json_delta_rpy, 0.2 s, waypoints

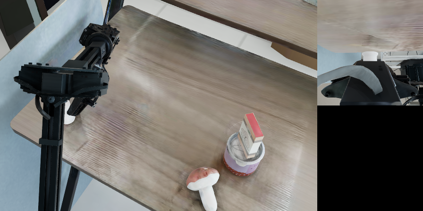R 273 190 54, -83 10 -55, -12 -99 0, 25. Camera 2 -165 625, 51 28 -81, 48 -88 0

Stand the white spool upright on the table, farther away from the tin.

{"arm": {"position": {"x": -2.3, "y": 4.5, "z": -3.5}, "rotation": {"roll": -0.2, "pitch": 1.6, "yaw": 0.0}, "grip": 0.34}}
